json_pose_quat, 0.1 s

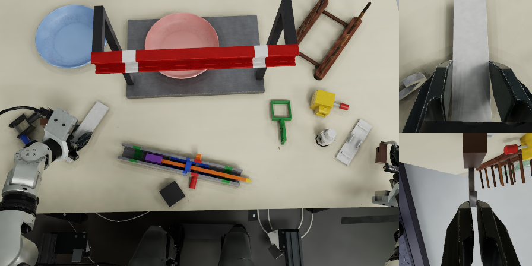R 323 -446 94, 90 -5 -43, 14 97 18, 6. L 373 268 20, 62 -35 -70, -49 -87 0, 34. Camera 136 -21 830, 28 1 -96, 2 -100 0
{"right": {"position": [0.323, -0.446, 0.094], "rotation": [0.532, 0.109, 0.839, 0.038], "gripper": 0.006}, "left": {"position": [0.373, 0.268, 0.020], "rotation": [0.100, 0.892, -0.235, 0.374], "gripper": 0.034}}

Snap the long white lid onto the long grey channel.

{"right": {"position": [0.337, -0.421, 0.127], "rotation": [0.585, 0.203, 0.766, 0.173], "gripper": 0.000}, "left": {"position": [0.373, 0.269, 0.020], "gripper": 0.000}}
